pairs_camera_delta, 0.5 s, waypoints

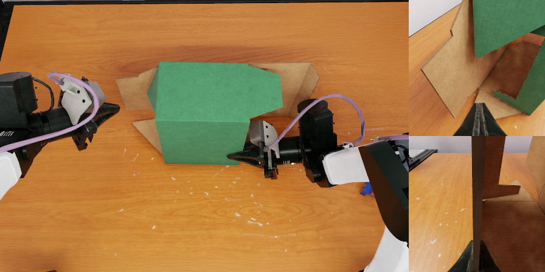R 60 40 838, -97 9 22, 1 -91 42, 3. L -178 -52 777, 76 -27 59, 52 80 -31, 0. Camera 850, -2 -40 -92

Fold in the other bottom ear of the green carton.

R: rotation rx=+0.0 ry=+0.1 rz=+0.0 grip=-3 | L: position x=-19 y=+31 z=+82 rotation rx=+1.7 ry=-2.9 rz=+2.1
